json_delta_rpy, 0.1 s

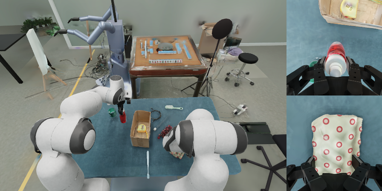R 351 -277 19, 0 0 -100, -61 -79 0, 73. L 558 151 214, 1 3 -100, -100 -7 -1, 41. Camera -117 -55 1086, 69 4 -72, 2 -100 -3

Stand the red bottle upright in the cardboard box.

{"right": {"position": {"x": -5.4, "y": -10.1, "z": -0.1}, "rotation": {"roll": -0.1, "pitch": 0.0, "yaw": 1.9}, "grip": 0.85}, "left": {"position": {"x": 0.2, "y": 0.3, "z": 14.1}, "grip": 0.01}}
